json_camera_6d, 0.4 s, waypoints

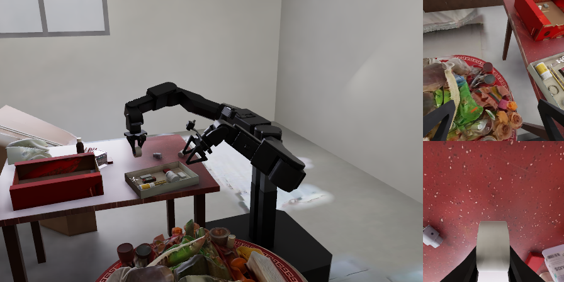R -384 42 1909, 0 94 34, -83 19 -52, 30. L -93 60 1429, -78 63 7, -19 -34 92, 99. Base. Camera 803, 0 -94 -34
{"right": {"position": [-0.384, 0.042, 1.909], "rotation": [0.553, 0.288, -0.782, -0.833, 0.186, -0.521], "gripper": 0.030}, "left": {"position": [-0.093, 0.060, 1.429], "rotation": [-0.601, -0.702, -0.382, -0.194, -0.335, 0.922], "gripper": 0.099}, "base": [0.000, 0.000, 0.000]}

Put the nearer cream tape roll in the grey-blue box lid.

{"right": {"position": [-0.281, 0.074, 1.796], "rotation": [0.531, 0.310, -0.789, -0.847, 0.167, -0.505], "gripper": 0.000}, "left": {"position": [-0.093, 0.060, 1.429], "rotation": [-0.601, -0.703, -0.380, -0.193, -0.333, 0.923], "gripper": 0.099}, "base": [0.000, 0.000, 0.000]}
